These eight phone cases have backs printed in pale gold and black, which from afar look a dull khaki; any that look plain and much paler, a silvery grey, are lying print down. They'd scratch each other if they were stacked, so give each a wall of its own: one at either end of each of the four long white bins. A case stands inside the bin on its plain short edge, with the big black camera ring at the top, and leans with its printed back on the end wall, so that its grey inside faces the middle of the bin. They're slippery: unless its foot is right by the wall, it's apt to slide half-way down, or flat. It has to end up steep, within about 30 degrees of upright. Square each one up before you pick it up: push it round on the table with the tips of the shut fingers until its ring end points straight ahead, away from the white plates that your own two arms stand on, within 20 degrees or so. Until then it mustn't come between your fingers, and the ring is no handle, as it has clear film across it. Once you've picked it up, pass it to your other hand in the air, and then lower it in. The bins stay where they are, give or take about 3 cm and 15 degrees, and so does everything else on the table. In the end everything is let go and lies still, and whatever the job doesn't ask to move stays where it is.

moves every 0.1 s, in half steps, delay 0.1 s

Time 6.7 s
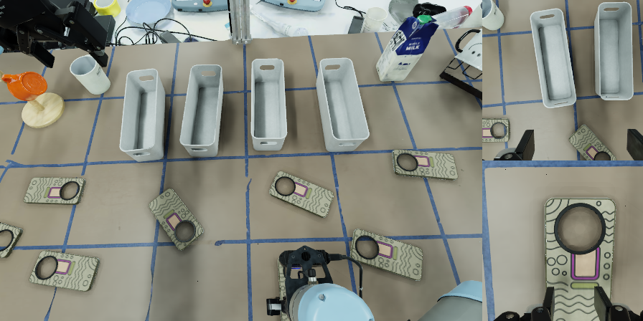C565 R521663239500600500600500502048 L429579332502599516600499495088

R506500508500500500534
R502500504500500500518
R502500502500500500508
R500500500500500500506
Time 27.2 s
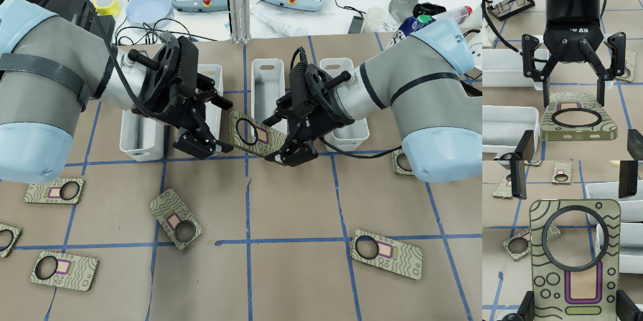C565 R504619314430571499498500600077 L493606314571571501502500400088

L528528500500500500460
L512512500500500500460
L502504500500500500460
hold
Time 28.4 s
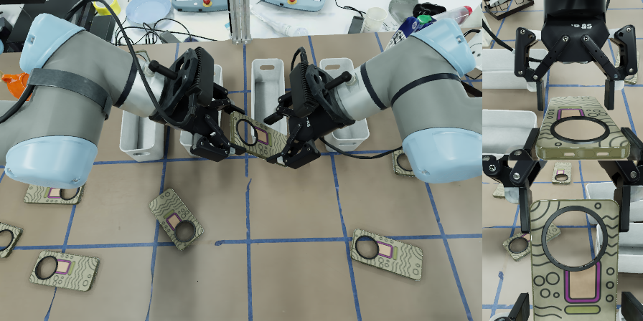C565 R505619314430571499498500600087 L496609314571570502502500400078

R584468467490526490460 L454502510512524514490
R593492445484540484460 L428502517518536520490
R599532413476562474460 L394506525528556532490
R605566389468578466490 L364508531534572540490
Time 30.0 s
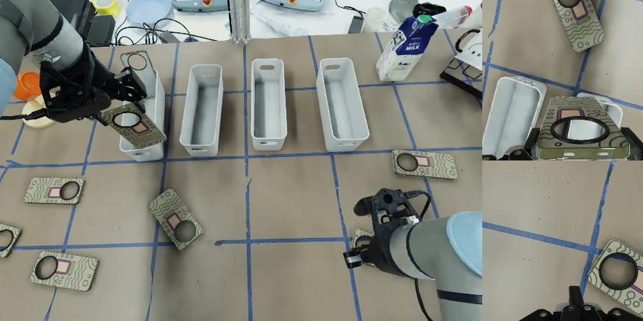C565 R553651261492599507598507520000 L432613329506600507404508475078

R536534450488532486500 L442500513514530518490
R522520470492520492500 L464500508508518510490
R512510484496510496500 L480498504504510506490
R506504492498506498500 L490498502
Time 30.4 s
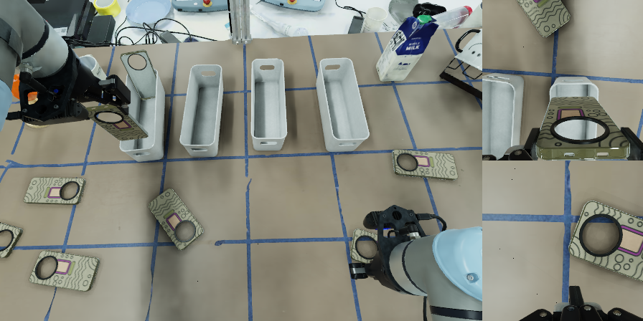C565 R558656253500600501600500503000 L423613331499599514400500491078

R504502496 L494498500
hold
hold
hold
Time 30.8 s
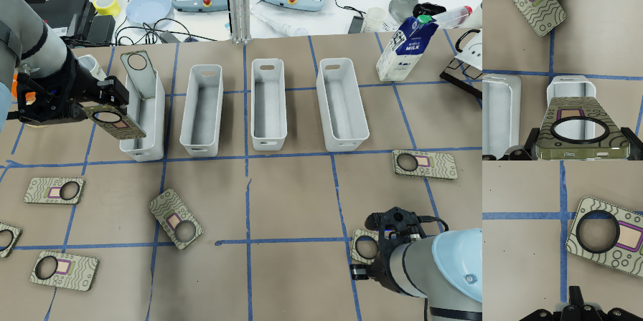C565 R558656253500600500600500501000 L422613331499599514400500492078

hold
R500514500 L500510504500498500490
R500528500 L502522508
R500558502 L504552508500496500490
R500586502 L504580508
R500590502 L504604506
R500584500 L504618502
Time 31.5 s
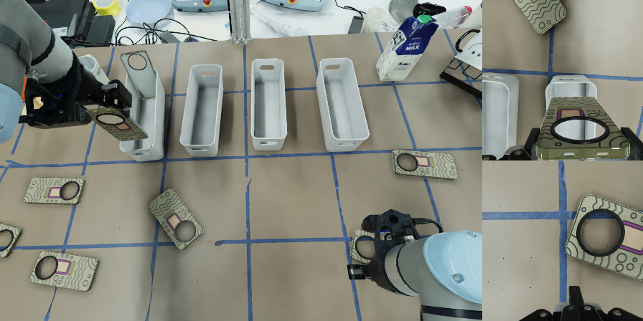C565 R559664253500600500600500501000 L422619332498599514400500490078

R502560512 L502620500
R504538524 L502618500
R508520544 L502598500
R513510562 L502580500
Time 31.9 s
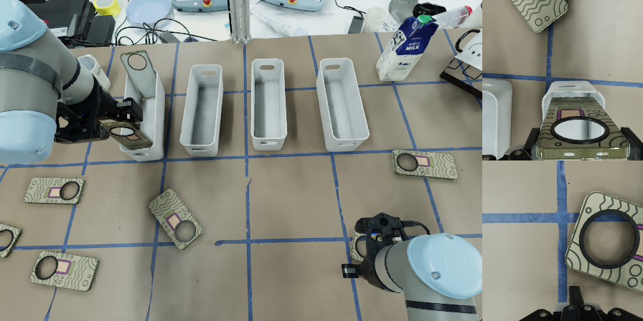C565 R559671254500600500600500501000 L423633332498599514400500490078

R517504584 L502554500
R521500598 L502534498
R531500610 L502522498498500500514
R541500620 L502514500498500500510
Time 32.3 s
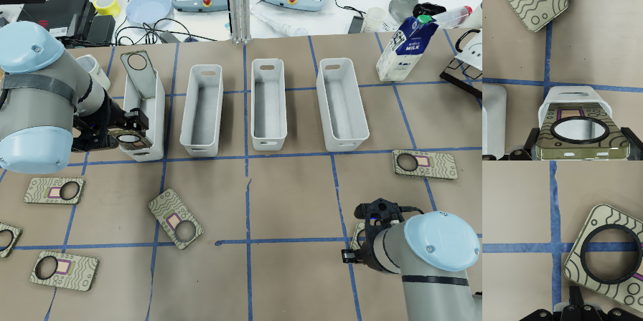C565 R561671264500600500600500501000 L423639332498599514400500490078

R555500623 L502510500498500500510
R567500623 L502506500498500500510
R581500617 L502492498500500500510
R593500609 L502480498
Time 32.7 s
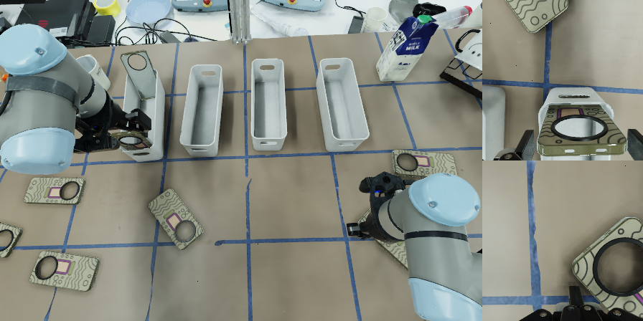C565 R568671278500600500600500501000 L423640332498599514400499490088

R605500597 L502446494
R613500587 L504414492
R601500569 L502388502
R589500553 L500370514
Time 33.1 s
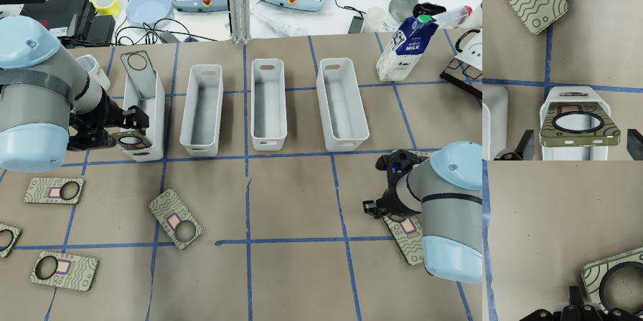C565 R578671288500600500600500501000 L423635331498599514400499490088

R560490535 L500384520
R538482522 L500404520
R522458508 L500434516
R512440498 L500460510
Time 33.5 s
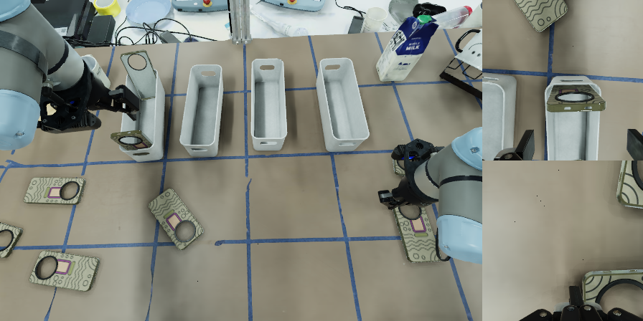C565 R587671293500600500600500501000 L423621333498599514400499490088

R524442470500498500540 L502478506
R537454444500498500540 L502488504
R555472417500498500540 L502494502
R567490397500500500540 L502496502
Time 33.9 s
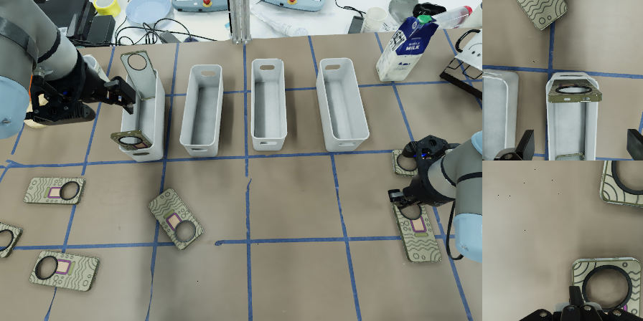C565 R590664290500600500600500501004 L422618334498599514400499490088

R561498407500500500540
R551502422500500500540
R533502446500500500540
R520502468500500500540
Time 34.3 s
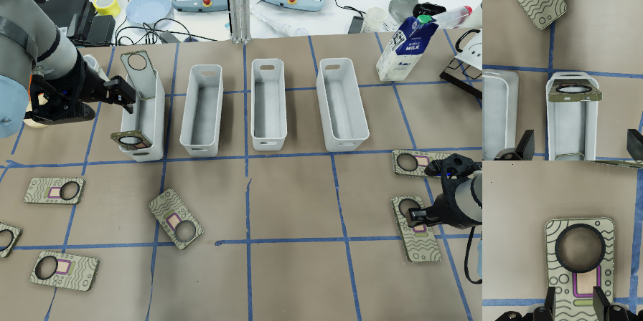C565 R597663279500600500600500501041 L423617334498599514400499490088

R510500482500500500540
R504500492500500500534
R502500496500500500518
R502500500500498500508
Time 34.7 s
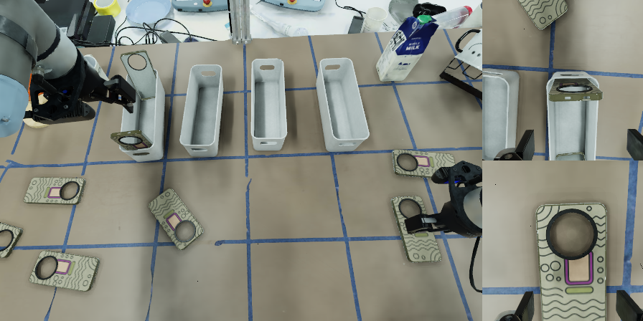C565 R599663276500600500600500501080 L423617334498599514400499490088

R500500500500498500506
hold
hold
hold
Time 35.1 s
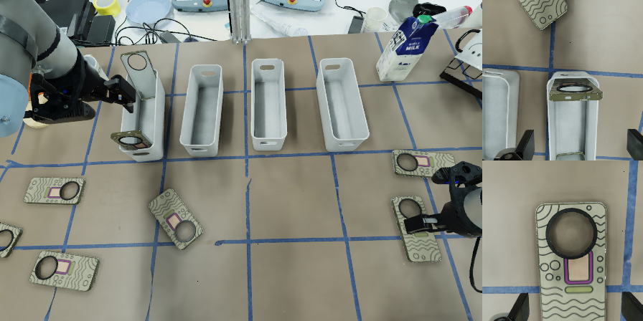C565 R599663276500600500600500501087 L423617334498599514400499490088

R500512500 L502500498
R500524500 L504500498500502498500
R502542500500496500500 L510498496502506496500
R502558502 L516496494504510496500
R502560502 L524494492508518494500
R502558500 L530490490510522492500
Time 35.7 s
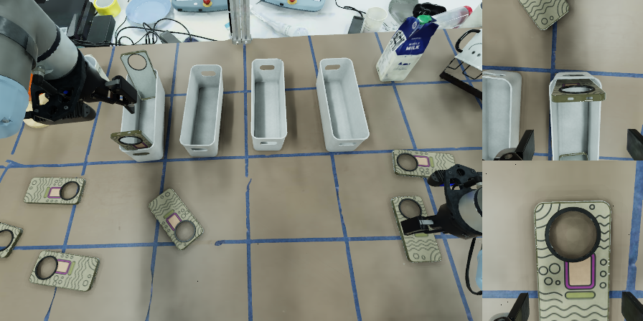C565 R599668276500600500600500503087 L424617334500599514400501492088

R500542500 L540488488514528488500
R500528500 L546486486516532486500
R500514500500500500460 L556482481518540484500
R500506500502500500460 L562480479520544482500
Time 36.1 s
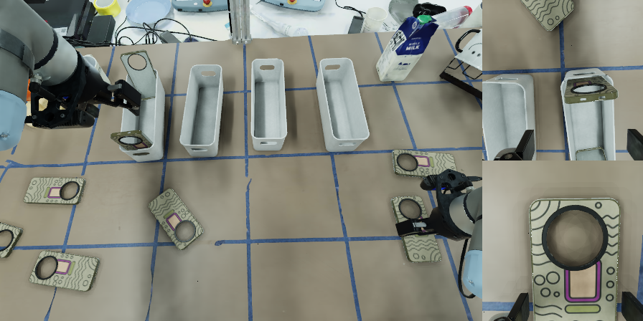C565 R599673276500600500600500503087 L429616333507598520400506505088

R500500500502500500460 L570478477522548480500
R500498502 L574476477524552480500
R500486502500500500460 L578476475526554478500
R502476502500500500460 L578476475526556478500
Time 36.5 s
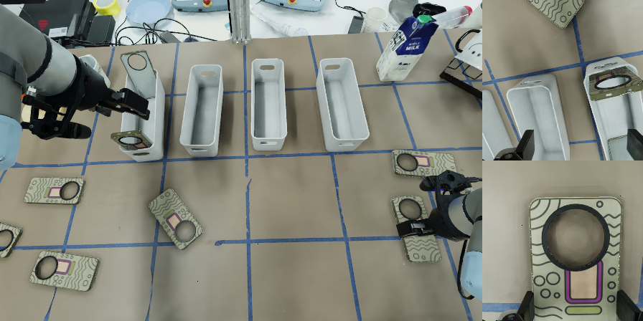C565 R599674276500600500600500503077 L436614330518595525403512523088

R496444504502498502460 L580474473526556478500
R490416508502496502460 L580474473526556478500
R462396520510482510490 L580474473526556478500
R434384531516472516490 L580474473528556478500
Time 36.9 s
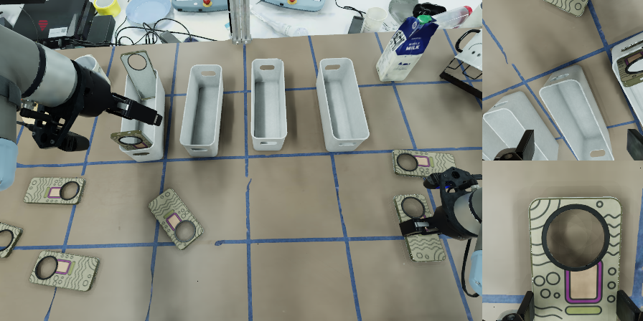C565 R599668276499600500600501504077 L446611327533590529413517546088

R392390545524454526490 L580474473528556478500
R361398557532442532490 L580474473528556478500
R339408568536432538490 L580474473526556478500
R325414572540426540490 L580474471526556476500
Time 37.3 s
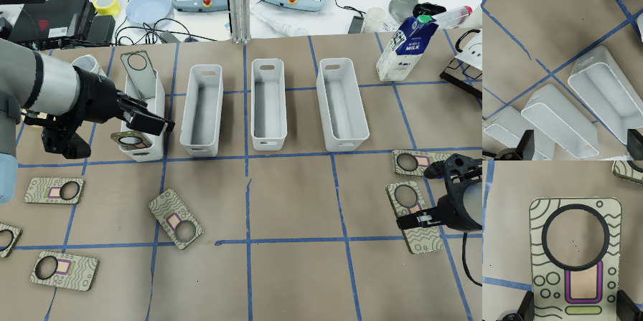C565 R588656281490599508597509521077 L456608324548583529428518567088

R317416574540422542490 L580474471526556476500
R315416574542422544490 L580474471526556476500
R313416574542420544490 L580476471526554476500
R313418574542420544490 L580478471526554478500
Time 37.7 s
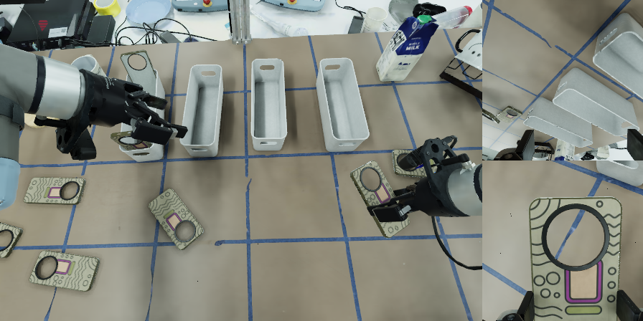C565 R566646290469593517583518552077 L465605321562575524448516584088

R313418574542420544490 L580478471524554478500
R313418574542422544490 L578478471524554478500
R313418574542422544490 L572476475524550480500
R313418574542422544490 L568478475522548480500
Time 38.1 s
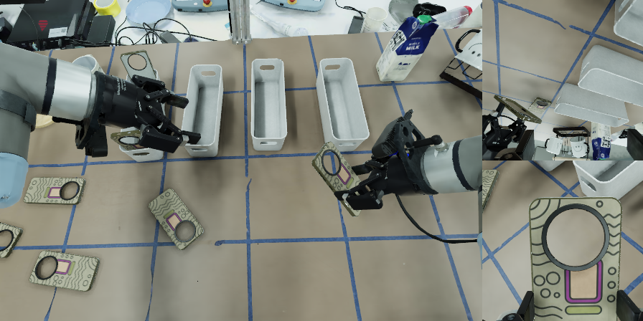C565 R541635300444581518554519582077 L476602317574565514472510596088

R315418572540422544490 L560480479520542482500
R317420570540422544490 L552482482518536484500
R335428562536430540490 L544486486514530488500
R353436555532438536490 L536488488512524490500
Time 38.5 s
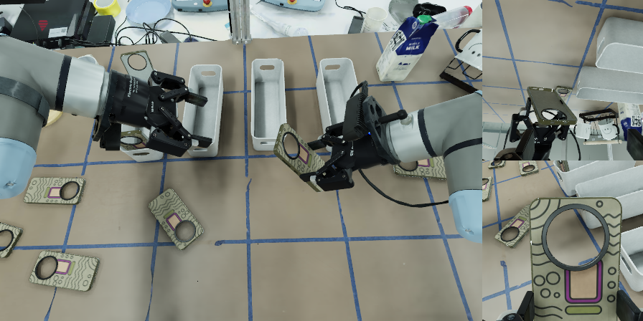C565 R522627307428568511526512596077 L482600315580560507488505599088

R386452543526452528490 L528492490508518492500
R414464533520464520490 L520494492506514494500
R444476523512478514490 L512496496504510496500
R466486514508488508490 L508496498502506498500
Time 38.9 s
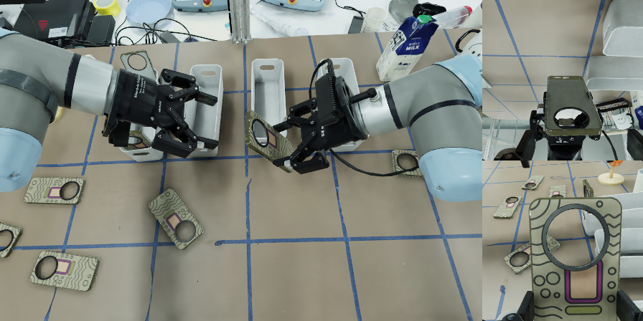C565 R507620312419558501503503600077 L486599314582557502496501600088

R482492508504494504490 L504498498
R490496504
R494496502
R496498502
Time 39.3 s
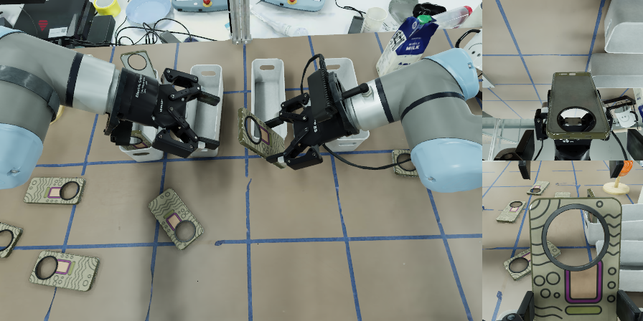C565 R504619314417556499499500600077 L486599313583556501498501600088

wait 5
L508502502
L516506502
L536516504
L552526504500500498500
L564536501
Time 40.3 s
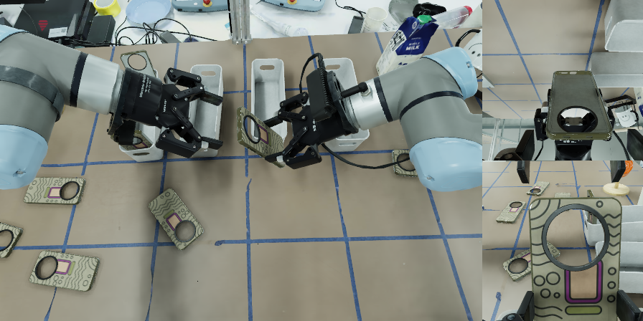C565 R504619314417556499499500600077 L488599314583556501499500600088

L570542501
L562540499
L552536500
L532522498498500500460
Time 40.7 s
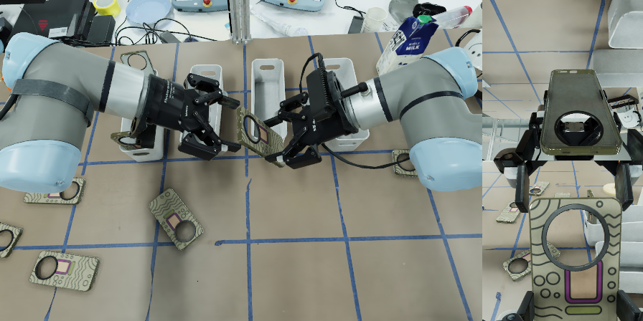C565 R504619314417556499499500600077 L496603314583555501499500600088

L512512498498500500460
L502506498498500500460
hold
L498502498498500500460
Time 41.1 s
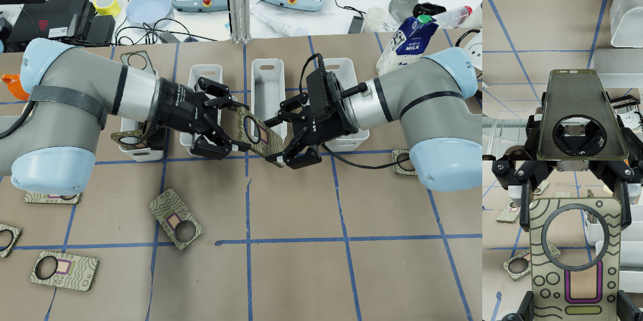C565 R504619314417556499499500600077 L499605314583555501499500600078

L498502498500500500460
L500502498500500500460
R500498500500500500514
R500500500500500500510
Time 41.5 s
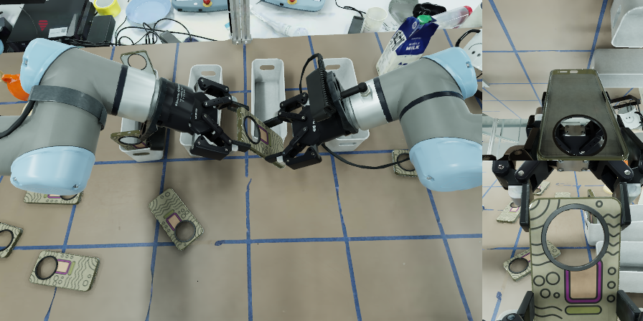C565 R504619314417556499499500600077 L499605314583555501499500600078

R510492502500500500510
R520486502500500500510
R556472503498504500510 L496504510498494502490
R588460505498506498500 L490504522496488504490
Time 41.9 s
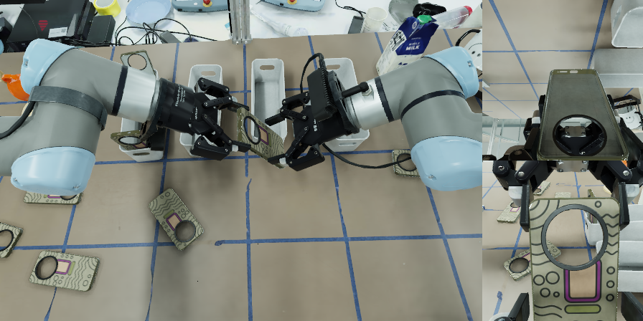C565 R505618314417556499499501600087 L499605314583555501499500600078

R632478509490522488460 L479506554488474512490
R664498512482536480460 L467510584482460516490
R690528516474552472460 L451512626476440524490
R706554516466564466490 L439514659470424530490
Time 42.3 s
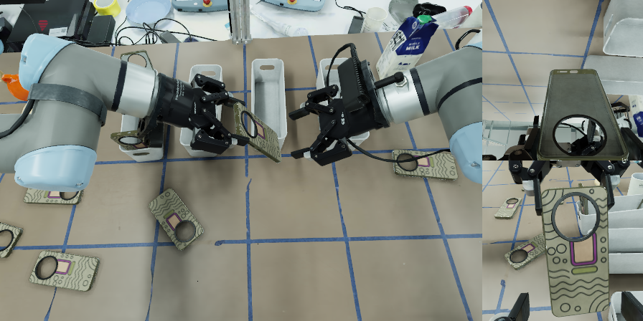C565 R518616315420559503506504600083 L497606319581559506490504599078

R716568518462570462460 L430516683466412536490
R722576520462574460460 L424516699464404538490
R726580520460576458460 L420516705462400540490
R726582520460578458460 L418516709462398540490
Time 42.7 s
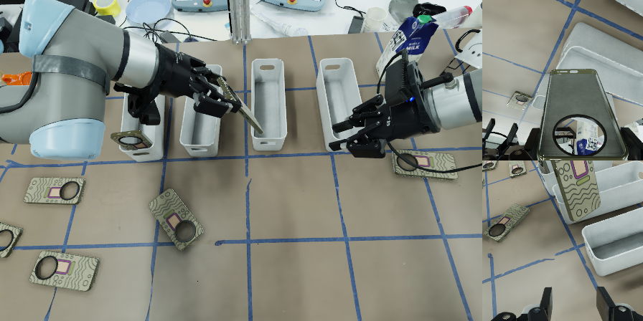C565 R547624318434574515538516591044 L488608342564573524451514586078

R728582518460578458460 L416516709462398542490
R728584518460578458466 L416516709462398542490
R728584518460578458482 L416516705462398542490
R728584518460578458492 L418516703462398542490
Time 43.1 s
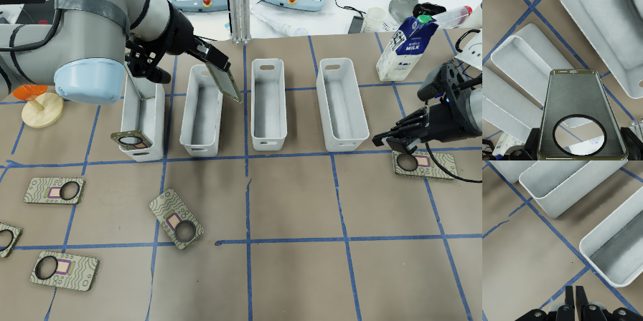C565 R574635320454587519568521570006 L478610368537587532418514556078

R730582520462578458494 L424516685466406538490
R730582520462578458500 L432514667468416534490
R728580518462576458500 L445512629476434528490
R726580518462576458500 L459510596482450522490
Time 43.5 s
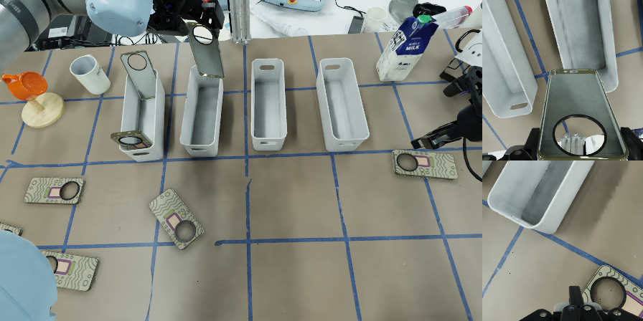C565 R598643322473595516588518545000 L470611388514595529403507523078

R708572516464570460500 L473508560488468514490
R688566514468564464500 L484506534494480508490
R648552511474550472500 L490504518496490504490
R612540509480538478500 L496504508
